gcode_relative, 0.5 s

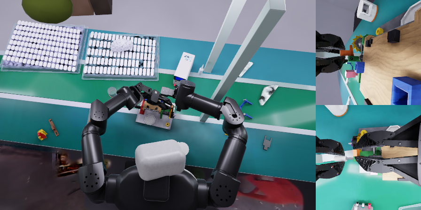R 486 -117 134, 0 2 -100, 98 -21 0, 15. L 483 -62 154, -21 -82 -53, 98 -18 -11, 15. Camera 49 -5 1389, 34 2 -94, 5 -100 0

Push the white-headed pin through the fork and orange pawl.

T1 G91 G1 X-0.5 Y-0.2 Z0.0 A-0.2 B0.1 C-0.1 S0.0
T2 G91 G1 X0.0 Y-0.3 Z-0.1 A0.0 B0.0 C0.0 S0.0
